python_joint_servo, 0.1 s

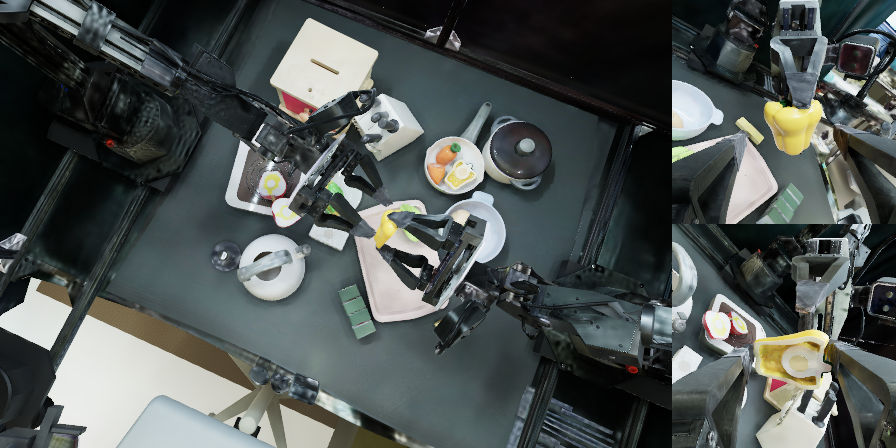R joints 10 -9 55 20 -43 -67, -30 -35 221, 3 99 -10, 60 6 80, 56. L joints 8 -1 45 27 -42 -56, -13 -10 223, -19 -98 -10, -80 9 60, 66. Camera -120 8 721, 14 6 -99, 40 -92 0
right.servo_j([0.179, -0.164, 0.967, 0.351, -0.757, -1.164])
right.gripper.move(0.056)
left.servo_j([0.133, -0.013, 0.790, 0.465, -0.730, -0.969])
left.gripper.move(0.066)

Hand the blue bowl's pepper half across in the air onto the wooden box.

right.servo_j([0.178, -0.161, 0.959, 0.355, -0.759, -1.159])
right.gripper.move(0.053)
left.servo_j([0.112, 0.003, 0.756, 0.450, -0.724, -0.950])
